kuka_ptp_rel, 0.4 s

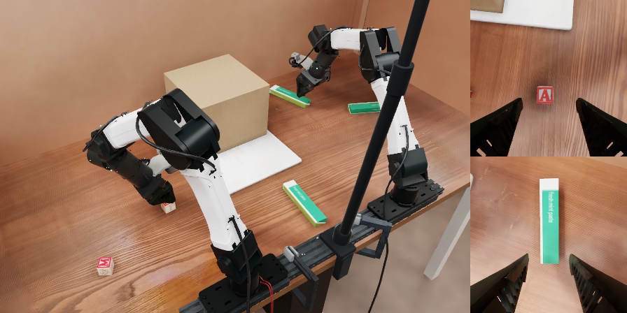R joints -13 135 113 -48 -13 -27, 533 -336 63, 37 13 -92, 29 -96 -2, 61. L joints 22 112 77 -66 27 110, 315 300 73, 2 -50 -87, -100 -9 3, 69. Camera -428 527 844, 65 -39 -65, -52 -86 -1

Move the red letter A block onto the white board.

R: PTP_REL {A1 -0.04, A2 0.14, A3 0.14, A4 -0.01, A5 -0.01, A6 -0.06}
R: GRIP(60.4)
L: PTP_REL {A1 0.08, A2 -0.03, A3 0.07, A4 -0.11, A5 -0.01, A6 0.10}
L: GRIP(68.2)
